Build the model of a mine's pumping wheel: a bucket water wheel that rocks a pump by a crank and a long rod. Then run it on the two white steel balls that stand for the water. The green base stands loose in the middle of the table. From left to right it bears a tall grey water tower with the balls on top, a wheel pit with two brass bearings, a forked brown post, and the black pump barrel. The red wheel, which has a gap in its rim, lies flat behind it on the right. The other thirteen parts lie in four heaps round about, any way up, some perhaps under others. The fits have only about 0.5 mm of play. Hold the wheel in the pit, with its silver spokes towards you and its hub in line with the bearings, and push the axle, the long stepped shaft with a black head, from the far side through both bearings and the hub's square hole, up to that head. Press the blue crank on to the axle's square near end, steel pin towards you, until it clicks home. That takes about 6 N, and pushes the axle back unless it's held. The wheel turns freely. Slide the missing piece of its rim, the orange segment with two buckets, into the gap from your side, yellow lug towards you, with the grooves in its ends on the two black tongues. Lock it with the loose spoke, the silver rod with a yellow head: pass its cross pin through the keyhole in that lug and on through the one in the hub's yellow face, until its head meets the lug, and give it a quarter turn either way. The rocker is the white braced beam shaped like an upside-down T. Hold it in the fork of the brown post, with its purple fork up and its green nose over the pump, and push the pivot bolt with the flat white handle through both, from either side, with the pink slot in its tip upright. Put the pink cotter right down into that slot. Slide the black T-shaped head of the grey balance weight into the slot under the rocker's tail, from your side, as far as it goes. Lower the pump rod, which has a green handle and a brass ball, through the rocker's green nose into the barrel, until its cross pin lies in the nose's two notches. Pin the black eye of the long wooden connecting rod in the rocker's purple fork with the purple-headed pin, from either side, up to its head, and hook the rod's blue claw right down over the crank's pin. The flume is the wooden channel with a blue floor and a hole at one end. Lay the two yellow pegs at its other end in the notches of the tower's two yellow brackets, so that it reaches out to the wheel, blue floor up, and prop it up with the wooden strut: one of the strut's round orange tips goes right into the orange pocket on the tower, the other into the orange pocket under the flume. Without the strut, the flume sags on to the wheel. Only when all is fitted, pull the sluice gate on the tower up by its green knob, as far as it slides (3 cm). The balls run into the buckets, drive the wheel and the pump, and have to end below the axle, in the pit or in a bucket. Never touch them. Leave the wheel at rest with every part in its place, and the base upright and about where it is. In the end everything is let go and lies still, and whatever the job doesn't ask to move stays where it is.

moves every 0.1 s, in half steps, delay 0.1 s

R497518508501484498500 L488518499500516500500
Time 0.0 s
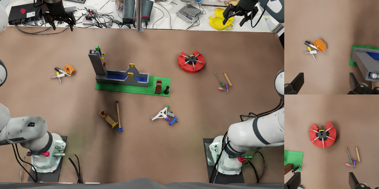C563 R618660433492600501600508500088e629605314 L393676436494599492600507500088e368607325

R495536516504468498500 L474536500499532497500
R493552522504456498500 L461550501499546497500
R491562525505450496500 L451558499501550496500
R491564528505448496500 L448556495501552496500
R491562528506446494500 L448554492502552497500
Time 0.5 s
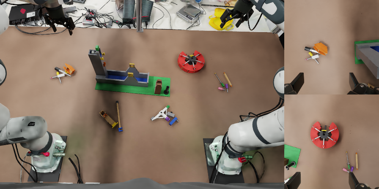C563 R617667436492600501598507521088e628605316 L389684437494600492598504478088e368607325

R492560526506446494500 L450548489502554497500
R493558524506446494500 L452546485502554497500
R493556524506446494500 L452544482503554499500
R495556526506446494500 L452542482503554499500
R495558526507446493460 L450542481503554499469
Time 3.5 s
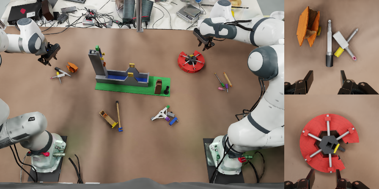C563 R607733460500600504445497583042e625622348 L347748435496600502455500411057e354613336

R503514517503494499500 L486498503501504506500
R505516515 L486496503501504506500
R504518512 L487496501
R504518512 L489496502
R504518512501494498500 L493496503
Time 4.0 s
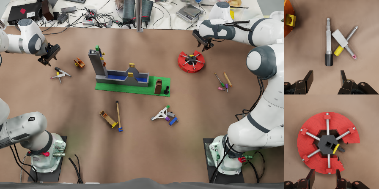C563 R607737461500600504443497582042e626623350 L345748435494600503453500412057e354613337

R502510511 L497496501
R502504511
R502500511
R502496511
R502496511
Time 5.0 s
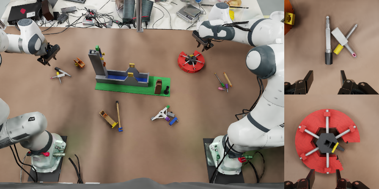C563 R608738463501600505441496581042e626625351 L345748435494600503452500412057e354613337

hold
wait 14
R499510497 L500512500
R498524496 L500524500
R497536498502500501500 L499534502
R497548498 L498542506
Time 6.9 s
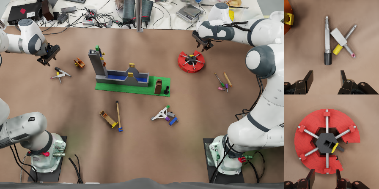C563 R607739463501600505441497581042e626625352 L345749434493600502453499412057e354613337

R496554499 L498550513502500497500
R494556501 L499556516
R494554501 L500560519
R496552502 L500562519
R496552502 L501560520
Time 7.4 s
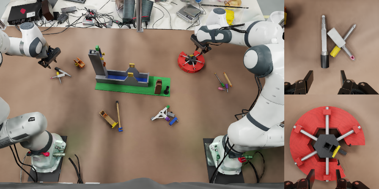C563 R607747463500600505440496580042e626628354 L344754433493600502453498412057e353615339

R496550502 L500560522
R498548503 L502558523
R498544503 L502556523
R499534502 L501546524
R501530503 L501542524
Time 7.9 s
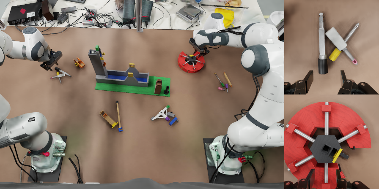C563 R606755463500600504440496580042e626631357 L344761433493600502453498412057e352617343

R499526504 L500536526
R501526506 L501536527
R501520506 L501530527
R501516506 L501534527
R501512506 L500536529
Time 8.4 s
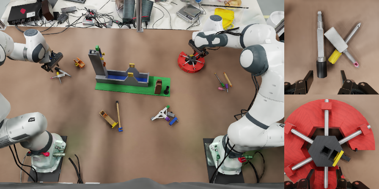C563 R606758463500600504440496580042e626633358 L343764432493600502453498412057e351619345

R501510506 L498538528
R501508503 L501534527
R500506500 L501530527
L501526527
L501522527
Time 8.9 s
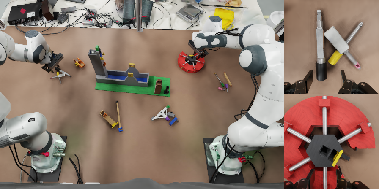C563 R606760463500600506441496581042e626633359 L343766433493600502453498412057e350620346

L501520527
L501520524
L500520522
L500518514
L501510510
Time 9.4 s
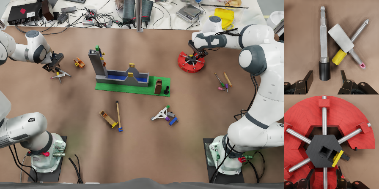C563 R606760463500600506441495581042e626633359 L343768435494600503453500412057e350622348

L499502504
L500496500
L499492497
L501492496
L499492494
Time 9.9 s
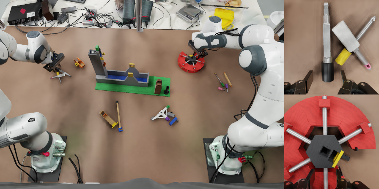C563 R606760463500600506441496581042e626633359 L343770437494600503453500412057e349623350

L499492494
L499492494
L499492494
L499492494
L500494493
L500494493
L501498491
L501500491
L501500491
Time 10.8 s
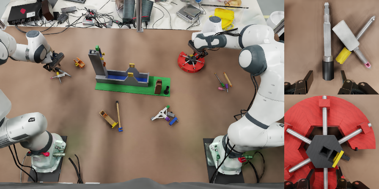C563 R606760463500600506441496581042e626633359 L343769437494600504453500412057e349623349

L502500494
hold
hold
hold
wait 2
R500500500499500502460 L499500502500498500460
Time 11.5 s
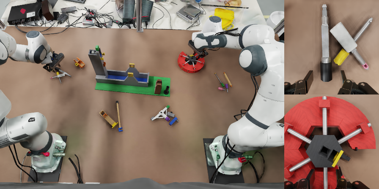C563 R606759463500600506441496581042e626633359 L343769436494600503453500412057e349622349

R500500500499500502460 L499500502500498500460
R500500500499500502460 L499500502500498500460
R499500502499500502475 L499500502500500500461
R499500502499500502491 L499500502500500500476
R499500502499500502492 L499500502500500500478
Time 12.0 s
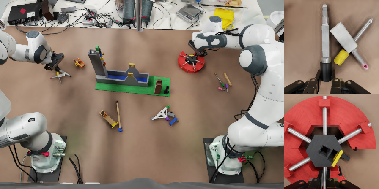C563 R607759463500600506441496581008e626633359 L343769436494600503453500412023e349622349

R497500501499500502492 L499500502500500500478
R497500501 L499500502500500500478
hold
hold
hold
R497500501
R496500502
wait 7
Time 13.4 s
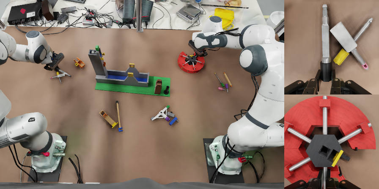C563 R607759463500600505441496581008e626633359 L343769436494600503453500412023e349622349

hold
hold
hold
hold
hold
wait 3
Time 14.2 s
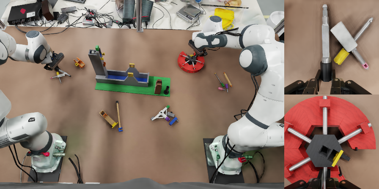C563 R606759463499600505441496581008e626633359 L343769436494600503453500411023e349622349

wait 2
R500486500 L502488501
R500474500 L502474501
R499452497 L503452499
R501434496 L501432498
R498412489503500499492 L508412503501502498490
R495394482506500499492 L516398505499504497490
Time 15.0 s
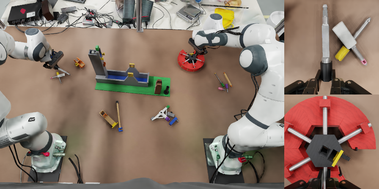C563 R606755465499600505441495581008e626632358 L343764437493600503453499412023e350620347

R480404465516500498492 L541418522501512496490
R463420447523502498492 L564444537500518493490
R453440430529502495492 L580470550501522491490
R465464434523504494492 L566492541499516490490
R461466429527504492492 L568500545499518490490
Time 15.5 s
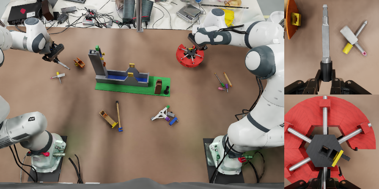C563 R599742463498599516440486579008e625624350 L349750442491600505446499416023e353616342

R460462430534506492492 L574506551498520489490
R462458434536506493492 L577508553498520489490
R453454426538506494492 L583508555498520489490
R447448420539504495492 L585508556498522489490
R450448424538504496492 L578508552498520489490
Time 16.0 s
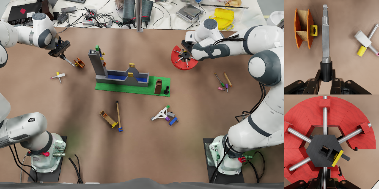C563 R588738456503594534440474576008e620617340 L360747449493600506437500422023e355618345

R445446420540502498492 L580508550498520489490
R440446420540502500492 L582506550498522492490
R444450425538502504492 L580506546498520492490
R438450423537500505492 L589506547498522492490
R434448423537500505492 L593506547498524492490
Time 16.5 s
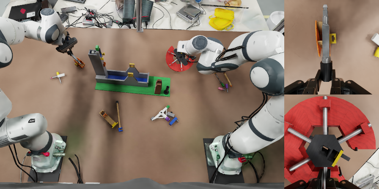C563 R577731447508582556440459568008e616611330 L373746456496600506428502430023e356621349

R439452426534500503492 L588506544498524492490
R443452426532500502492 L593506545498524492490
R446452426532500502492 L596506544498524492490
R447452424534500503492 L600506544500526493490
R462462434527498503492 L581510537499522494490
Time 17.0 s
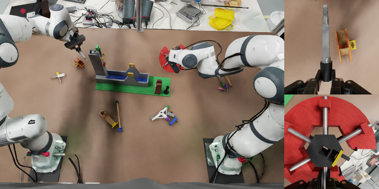C563 R564725439509568572439446558008e614609322 L389743462500600507420504440023e359625354

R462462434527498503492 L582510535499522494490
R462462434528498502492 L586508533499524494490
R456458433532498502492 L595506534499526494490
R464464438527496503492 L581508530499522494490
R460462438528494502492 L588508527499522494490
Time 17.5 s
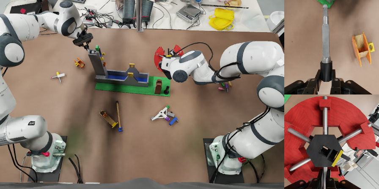C563 R555720432511555583439438549008e612608317 L403741466502600507414505450023e363629358

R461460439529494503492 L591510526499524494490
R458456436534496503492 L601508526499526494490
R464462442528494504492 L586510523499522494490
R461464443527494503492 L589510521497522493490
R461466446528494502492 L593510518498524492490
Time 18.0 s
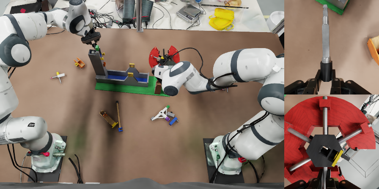C563 R546714424512540591438432538008e609608314 L418739468504600506408506460023e367633361

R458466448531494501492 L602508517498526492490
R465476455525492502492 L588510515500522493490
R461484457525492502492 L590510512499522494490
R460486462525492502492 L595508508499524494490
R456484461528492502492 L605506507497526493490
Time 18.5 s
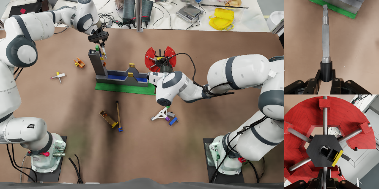C563 R539708417513525596437428528008e606608312 L432738469507600506405508471023e371637364

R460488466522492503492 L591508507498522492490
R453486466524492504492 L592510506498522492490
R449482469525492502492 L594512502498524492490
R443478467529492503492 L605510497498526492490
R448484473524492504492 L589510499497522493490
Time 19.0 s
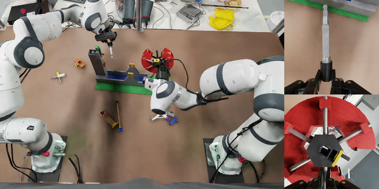C563 R533705411514512598435426518008e600610312 L447736468510599504402510483023e377641366

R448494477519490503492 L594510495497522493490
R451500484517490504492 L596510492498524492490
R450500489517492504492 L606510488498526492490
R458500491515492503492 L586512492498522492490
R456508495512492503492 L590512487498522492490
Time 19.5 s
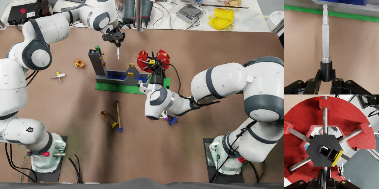C563 R527703407514503599434425511008e594613313 L462734465512599503401512494023e383646367

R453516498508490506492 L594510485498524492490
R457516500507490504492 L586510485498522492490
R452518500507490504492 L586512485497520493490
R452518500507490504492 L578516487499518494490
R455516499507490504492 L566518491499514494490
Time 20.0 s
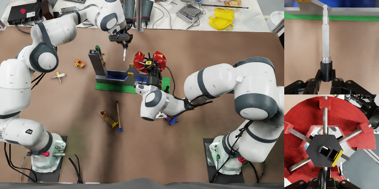C563 R521706407514501599434425510008e589616316 L475732461514599501401514504023e389650368

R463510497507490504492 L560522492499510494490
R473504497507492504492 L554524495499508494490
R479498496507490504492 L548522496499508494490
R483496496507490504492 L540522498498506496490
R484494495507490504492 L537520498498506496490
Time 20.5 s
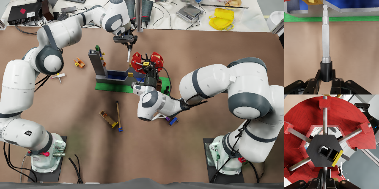C563 R518709407514501599434425510008e586619317 L482733459515599501401515507023e394653368

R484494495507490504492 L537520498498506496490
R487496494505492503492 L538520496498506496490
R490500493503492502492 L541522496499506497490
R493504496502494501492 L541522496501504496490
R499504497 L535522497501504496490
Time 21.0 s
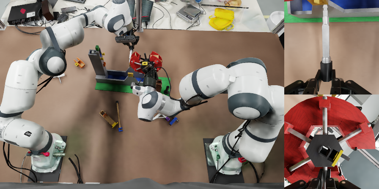C563 R516708407511499599435424506008e586619317 L485733459515599500401515508023e396656368

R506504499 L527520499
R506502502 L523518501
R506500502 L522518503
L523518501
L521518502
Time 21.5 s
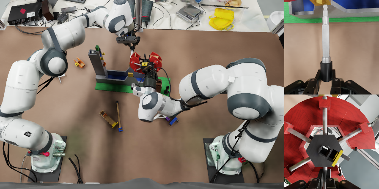C563 R516708407510498599435424505008e585619317 L486734458515599500402515508023e397657368

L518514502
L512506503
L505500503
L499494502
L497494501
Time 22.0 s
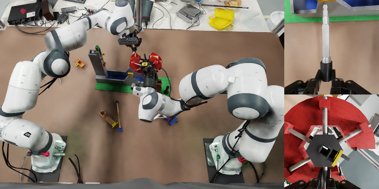C563 R516709407510498599435424505008e585619317 L489737458517599500402517509023e399660368

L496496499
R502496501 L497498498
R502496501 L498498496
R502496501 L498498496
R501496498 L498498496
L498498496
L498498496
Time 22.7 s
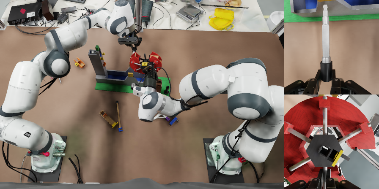C563 R516708407510499599435424505008e585619317 L489736459517598500402517510023e399660368

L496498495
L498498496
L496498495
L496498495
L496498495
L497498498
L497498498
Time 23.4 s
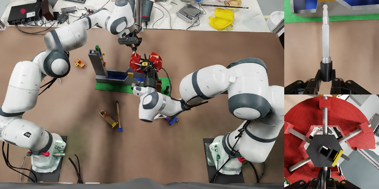C563 R516708407510499600435424505008e586619317 L489736459517599500402517510023e399659368

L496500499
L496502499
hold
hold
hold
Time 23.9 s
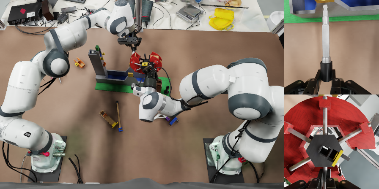C563 R516708407510499600435424505008e586619317 L488736458517599500402517510023e398659368

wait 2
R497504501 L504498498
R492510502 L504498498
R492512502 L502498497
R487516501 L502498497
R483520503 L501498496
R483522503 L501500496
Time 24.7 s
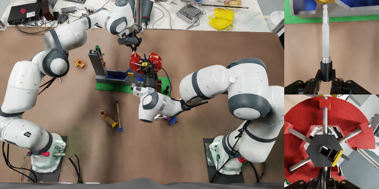C563 R516708406509499600435424505008e586619317 L489736458517599500402517510023e398658368

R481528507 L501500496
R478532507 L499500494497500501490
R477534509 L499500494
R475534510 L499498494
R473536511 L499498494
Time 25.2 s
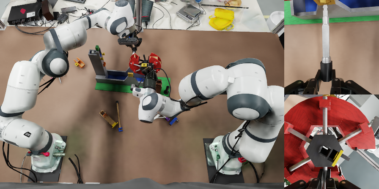C563 R515710406509499600435424505008e585620317 L489736457517599500402517511023e398658368

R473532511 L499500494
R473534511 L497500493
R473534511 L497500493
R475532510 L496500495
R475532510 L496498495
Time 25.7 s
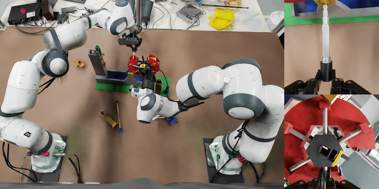C563 R513712406509500600435424506008e583621318 L490736457517599500402517511023e398658368

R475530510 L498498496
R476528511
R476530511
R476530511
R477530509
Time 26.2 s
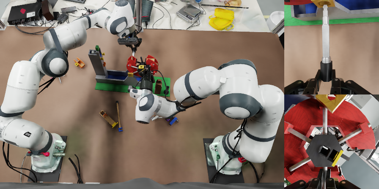C563 R511715406509501600435424506008e581623319 L489735457516599499402516511023e398658367

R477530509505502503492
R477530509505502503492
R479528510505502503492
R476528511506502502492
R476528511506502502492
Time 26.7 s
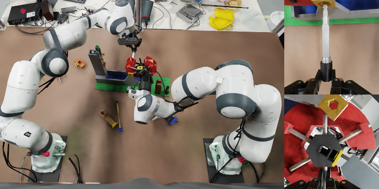C563 R509718406509501600435424507008e579625320 L489736456516599499402516510023e398658367

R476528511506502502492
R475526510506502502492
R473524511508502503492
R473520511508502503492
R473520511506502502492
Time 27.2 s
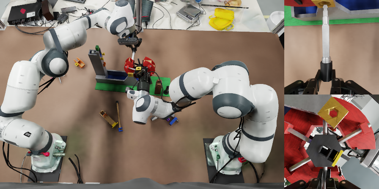C563 R507720407508501600435424507008e577627321 L489736456516599499402516510023e398658367

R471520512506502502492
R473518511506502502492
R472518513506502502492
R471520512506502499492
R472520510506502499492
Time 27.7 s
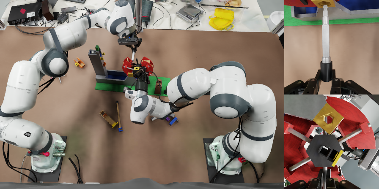C563 R504720407508501600436423506008e575629321 L489736456516599499402516510023e398658367

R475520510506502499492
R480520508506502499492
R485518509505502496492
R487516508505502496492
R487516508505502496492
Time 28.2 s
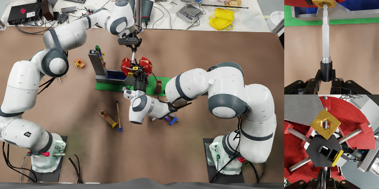C563 R502721407508501600437423506008e574631322 L489736456517599499402517510023e398658367

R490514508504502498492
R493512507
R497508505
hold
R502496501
